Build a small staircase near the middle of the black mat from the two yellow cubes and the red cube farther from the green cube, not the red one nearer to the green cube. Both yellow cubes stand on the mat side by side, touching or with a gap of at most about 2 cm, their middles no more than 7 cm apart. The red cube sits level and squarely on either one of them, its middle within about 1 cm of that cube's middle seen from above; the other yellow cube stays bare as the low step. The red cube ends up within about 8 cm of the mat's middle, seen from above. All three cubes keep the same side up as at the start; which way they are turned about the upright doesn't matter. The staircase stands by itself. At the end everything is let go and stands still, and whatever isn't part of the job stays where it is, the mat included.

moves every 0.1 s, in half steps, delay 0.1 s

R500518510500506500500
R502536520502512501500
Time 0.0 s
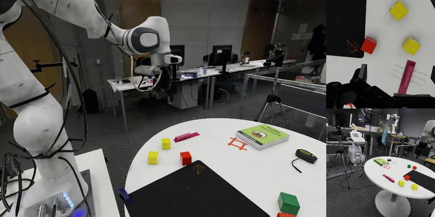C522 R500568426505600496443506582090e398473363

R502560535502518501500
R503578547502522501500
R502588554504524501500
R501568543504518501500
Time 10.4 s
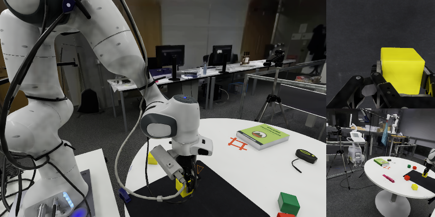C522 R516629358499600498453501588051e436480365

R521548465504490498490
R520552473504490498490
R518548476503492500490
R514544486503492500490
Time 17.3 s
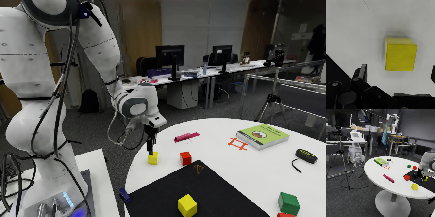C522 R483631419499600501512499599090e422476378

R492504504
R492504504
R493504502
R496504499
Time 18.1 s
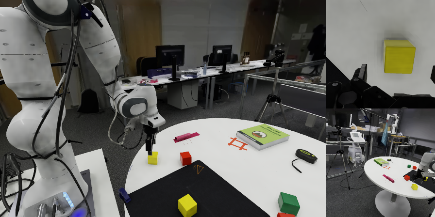C522 R482632420499600500513500599090e423477378

hold
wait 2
R503512505
R510522513
R510540516
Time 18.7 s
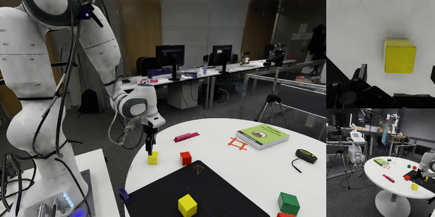C522 R482632420500600500513500599090e423477378

R510550516
R512552517
R513544516
R513538513
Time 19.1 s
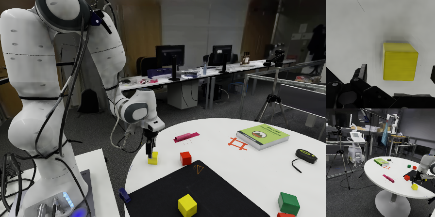C522 R482638421500600500513500599090e429479381

R512530510
R511526509
R509522508
R509520505
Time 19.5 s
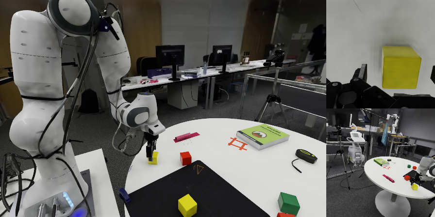C522 R482642421500600500513500599090e434482383

R507520504
R507518504
R509512505
R509508505
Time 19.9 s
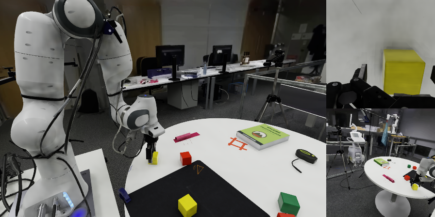C522 R481645421499600500513500599090e436483384

R511504506
R511502506
R511502506
R511502506
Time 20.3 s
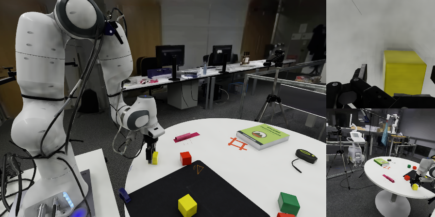C522 R481645421499600500513500599090e437483385

R509502505
R506502502
hold
hold
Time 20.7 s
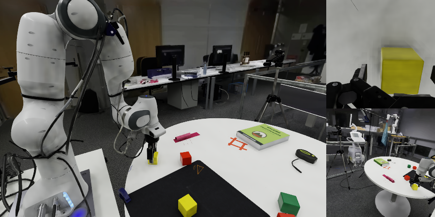C522 R482646422500600500513500599090e437484385

hold
hold
hold
R498498499500500500460
R498498499500500500460
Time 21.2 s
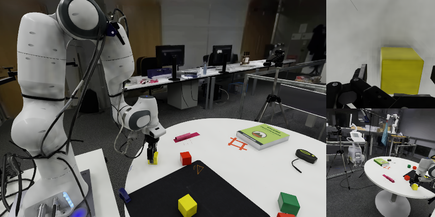C522 R482646422500600500513500599089e438484385

R498498499500500500460
R498498499500500500460
R498498499500500500460
R498496499500500500460
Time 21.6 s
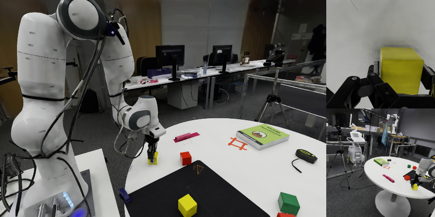C522 R482646422500600500513500599054e438484385

R498476499500500500460
R498456499500500500460
R511416483500496500460
R527382468501490498490
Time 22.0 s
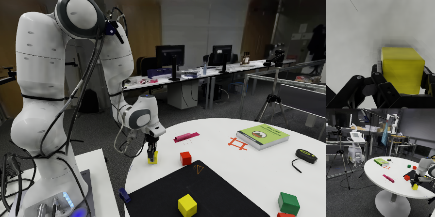C522 R482644422499600500513500599050e435483384

R542386444501482498490
R550404427500476497490
R548430420500472497490
R532458436501476498490
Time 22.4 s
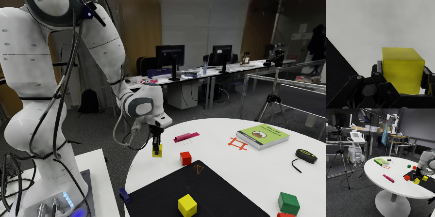C522 R490630416500600499507501600050e425477377

R534476437503476500490
R539486434502474501490
R550488427502472501490
R545488439502478501490
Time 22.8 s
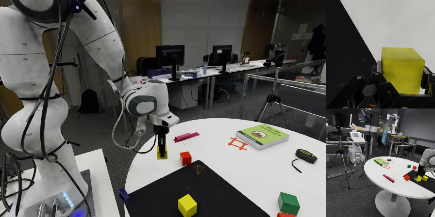C522 R496626406500600499495501600050e422476374

R553490440504478501490
R557494441504476501490
R565498434504472501490
R556502445503476503490
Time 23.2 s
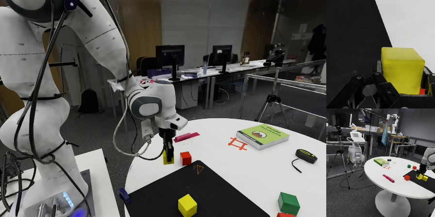C522 R504624395501600499483502599050e424476371

R559506445503476503490
R562508444503476503490
R568506437504474501490
R557506446504478501490
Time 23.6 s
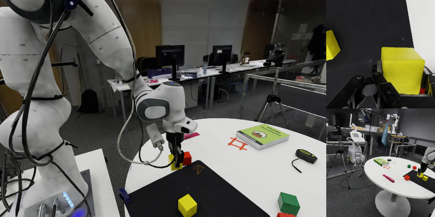C522 R510624387500600498474502597050e427477370

R560508443504476501490
R561510442503474503490
R569512435503472503490
R560512446504478501490
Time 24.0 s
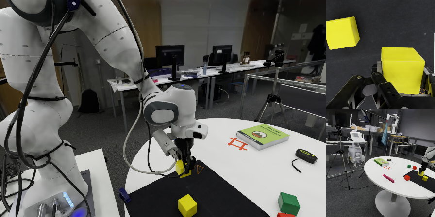C522 R518624378500600498464502593050e432478368

R562520444504478501490
R563528443504478501490
R569534438504476501490
R559530450504480501490
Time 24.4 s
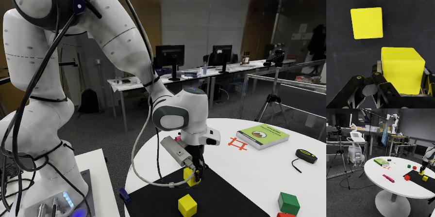C522 R526626369500600498455502589050e438481366

R542550462504486501490
R526562478504490501490
R517568486506492499490
R517560488505494497490
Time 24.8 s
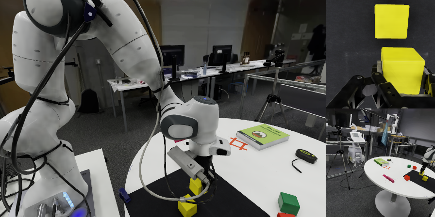C522 R530631362498600498450501586050e445485364

R516552490504496495490
R513542490505496494490
R512534492505496494490
R510530490504496493490
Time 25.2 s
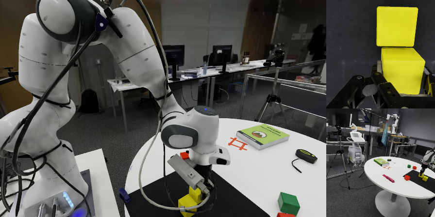C522 R529639361497600498449500586050e450488363

R511526493504496493490
R509526495504496493490
R508526496504496495490
R508526496504498495490
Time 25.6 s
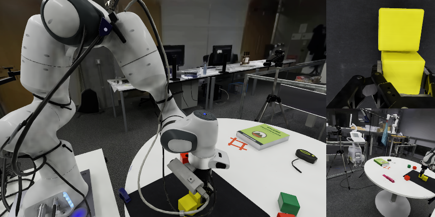C522 R529642361497600498449500586050e452490363

R509520495504498495490
R512514495504498493490
R514508496504498493490
R514506496504498493490
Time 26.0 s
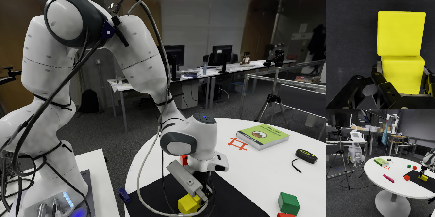C522 R528644360497600498449500586050e454491363

R513506497505498494490
R513506497505498494490
R510506498504496495490
R506506499
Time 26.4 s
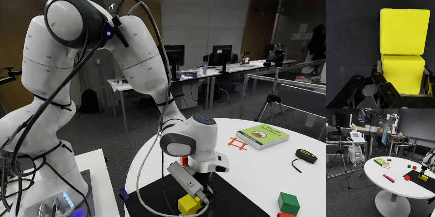C522 R530644360499600499449500586050e454491363

R503504503
R502500504
hold
hold
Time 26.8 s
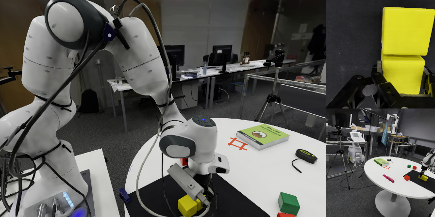C522 R530645360500600500448500585050e455492362

hold
hold
R501498498500502500540
R500498497500502500540
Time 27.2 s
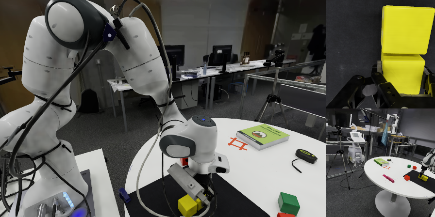C522 R530645360500600500447500585050e455492362

R498490499499500502540
R498482499499500502533
R497460500499500502524
R494438501499500502515
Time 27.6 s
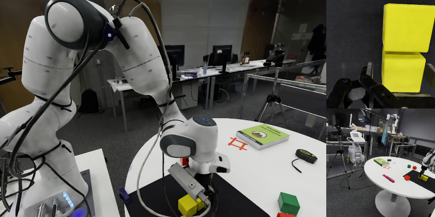C522 R531644360501600500448500585079e454491362

R487414528500506503506
R480400556499510504500
R474414585499516504500
R467436603499520504500
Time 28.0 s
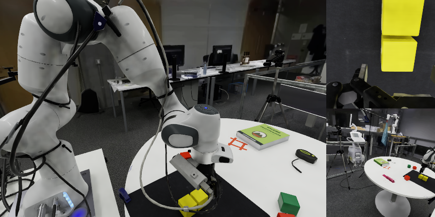C522 R533634363502600501449500586090e449487363

R460460605498520506500
R462478575498518506500
R464488569496518505500
R467492568496518505500
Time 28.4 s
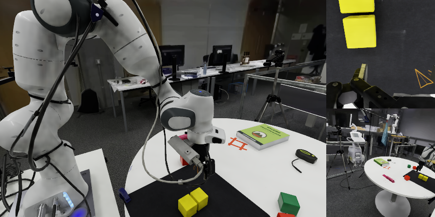C522 R532628379502600502456499590090e444484368

R467492581496520505500
R471492567495516503500
R471494570495516503500
R474494572495518503500
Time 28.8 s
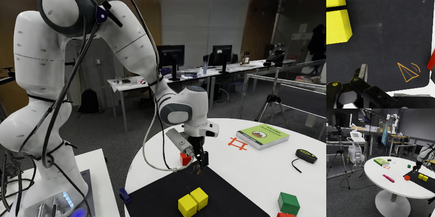C522 R530628391501600502462498593090e443484372

R475496581495520503500
R479496566495516503500
R485500565495516503500
R487504559495516503500
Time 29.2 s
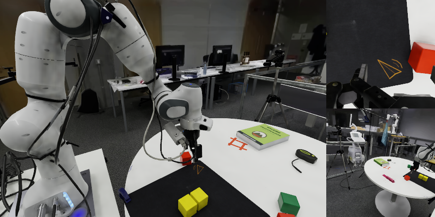C522 R528627402501600502469498595090e442484375

R489510554495516503500
R490514549495514503500
R491516542493512505500
R494514529493510502500
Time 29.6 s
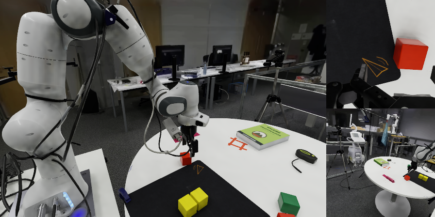C522 R526628411501600503474498597090e442484378

R495516522493510502500
R496518515493510502500
R497518513495510503500
R498520512493508502500
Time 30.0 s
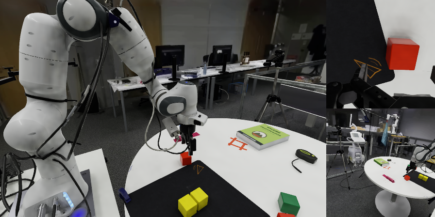C522 R526629415501600502478498597090e443485380

R500520513494508501500
R499522514494508501500
R500518510494506501500
R501514506494506501500
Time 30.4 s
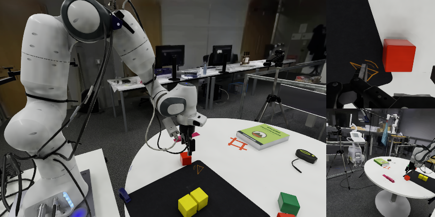C522 R525631417500600502480498598090e444486381

R502510501496504499500
R503508500496504499500
R501508498496504499500
R501506498496504499500
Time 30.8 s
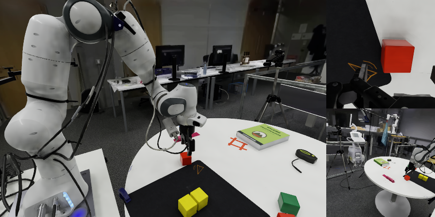C522 R525631418499600502480498598090e445487381

R501506498496504499500
R503504500
hold
hold
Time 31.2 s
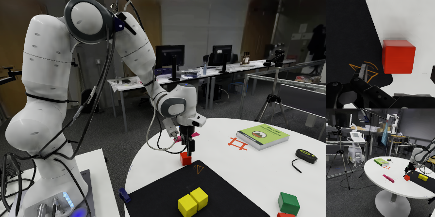C522 R525632417500600500482500598090e445487382

hold
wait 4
R502512507
R505524512
R506542515
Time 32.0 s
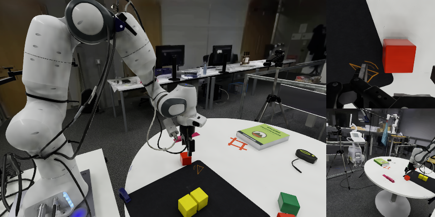C522 R526633418500600500482500598090e446488382

R505550512
R504552511
R505542507
R503532503
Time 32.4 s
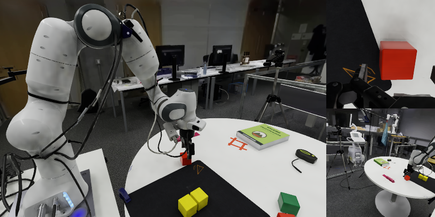C522 R526640419500600500482500598090e450491384

R502524501
R500520500
R500518500
R498518499
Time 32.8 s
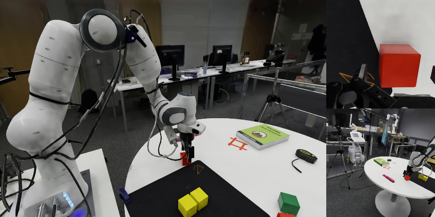C522 R526643419500600500482500598090e452493386

R498518499
R498516499
R498510499
R500506500
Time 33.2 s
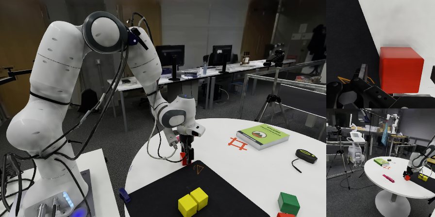C522 R525646419500600500482500598090e453494386

R500502500
hold
hold
R500500500500498500460
R500498500500498500460
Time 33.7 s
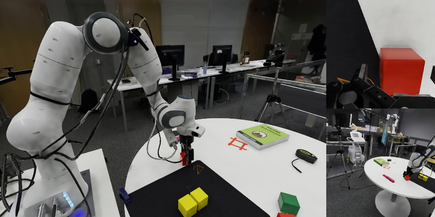C522 R525646419500600500482500598088e454495386

R500498500500498500460
R500498500500500500460
R500498500500500500460
R500498500500500500460
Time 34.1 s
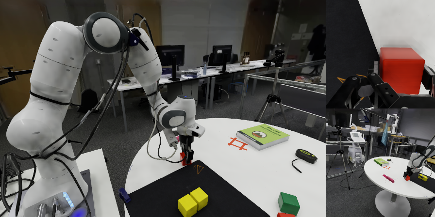C522 R525646419500600500482500598054e454495386

R497480500500500500460
R497462500500500500460
R496424486500498500460
R493390471499496502490
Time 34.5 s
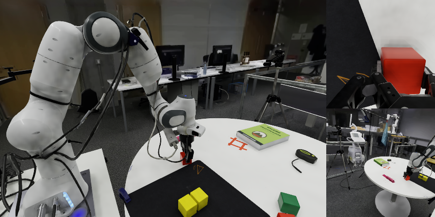C522 R526645420501600500482500598050e453494385

R484378432497488503490
R475382396499482504490
R464412377499480504490
R460442373501482506490
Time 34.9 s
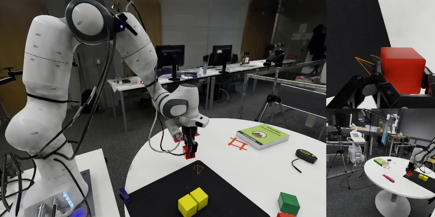C522 R529630412502600499478501597050e446487381

R455464385501482506490
R459478424503486505490
R461484431503486505490
R465486427505484504490
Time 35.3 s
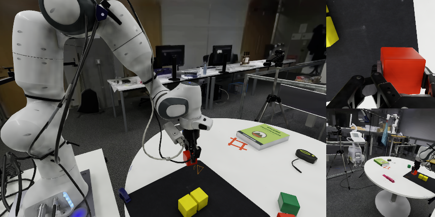C522 R527626396501600498471502596050e440483374

R466486412503484503490
R472486430503488503490
R472486427504488501490
R472486427504486501490
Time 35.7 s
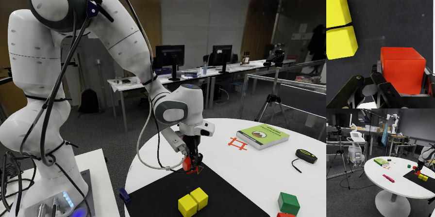C522 R525626384500600498465502594050e438481371

R472486415504484501490
R475486433504488501490
R476488431503486500490
R476492428506484499490
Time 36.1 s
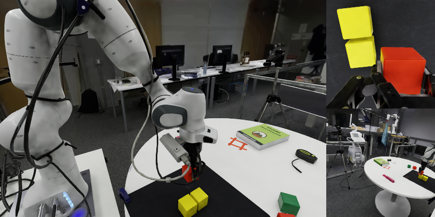C522 R524626373499600498460502592050e437481368

R474494419506484499490
R477494437504488498490
R479498441504488498490
R480500452504486498490
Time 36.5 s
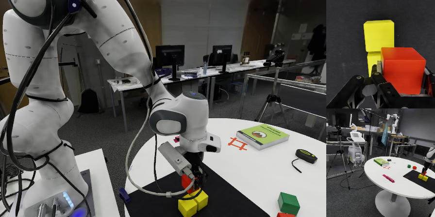C522 R522626362499600498455501589050e437480365

R482504456504486498490
R485504459504488498490
R484512469504492498490
R487518479504494498490
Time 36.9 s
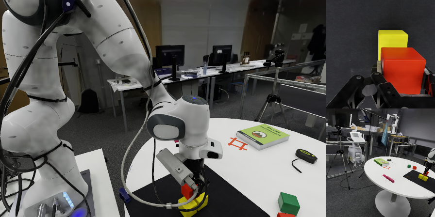C522 R521627354499600498450501586050e437481363

R487522487504496498490
R489522491504496498490
R491518495
R490516497
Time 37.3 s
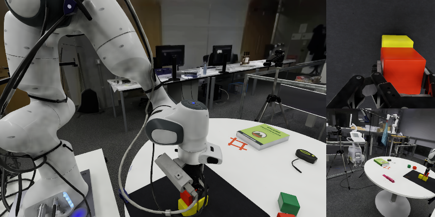C522 R520630353499600498449501586050e439481363

R487516497
R486514499
R486510499
R490506500
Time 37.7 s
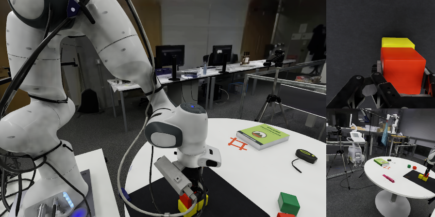C522 R519632352499600498449501586050e440482363

R493502499
R493500499
R493500499
R493500499
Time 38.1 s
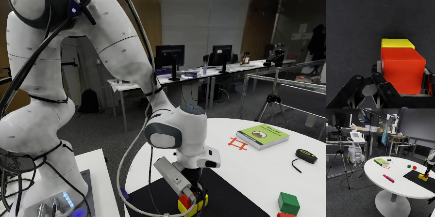C522 R519633352499600498449501586050e440482363

R493500499
R494498501
R496496502
R496496502
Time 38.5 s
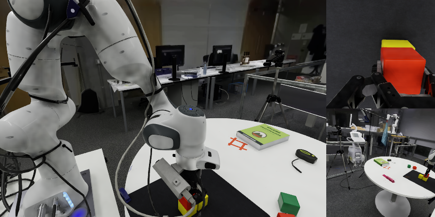C522 R518633352499600500448500586050e440482362

R496496502
R496496502
R497496503
hold
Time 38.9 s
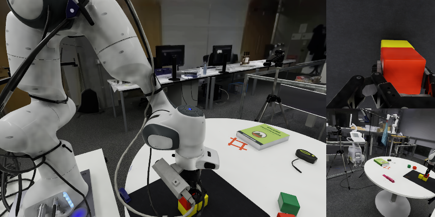C522 R518633352500600500448500585050e440482362

hold
hold
hold
hold
